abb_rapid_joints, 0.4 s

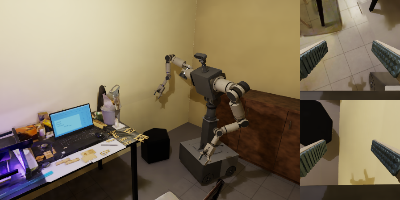R joints 58 32 60 112 -24 -32 -67, 393 -684 32, 40 -28 -88, 36 -83 43, 76. L joints -82 -89 109 -100 26 42 -28, 437 435 -238, 52 1 -85, -1 -100 -2, 75. Base. Camera 1448 1625 911, -36 -87 -34, -92 39 0
T_ROB_R: MoveAbsJ [58.4,31.6,59.6,112.0,-23.7,-32.4,-67.1], vmax, fine, tool0;
T_ROB_R: g_MoveTo 75.6;
T_ROB_L: MoveAbsJ [-82.5,-89.4,109.0,-99.6,25.7,42.1,-28.5], vmax, fine, tool0;
T_ROB_L: g_MoveTo 75.2;
Set_base [0.0,0.0,0.0];

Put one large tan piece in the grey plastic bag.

T_ROB_R: MoveAbsJ [54.2,39.2,59.5,114.3,-23.1,-31.7,-63.4], vmax, fine, tool0;
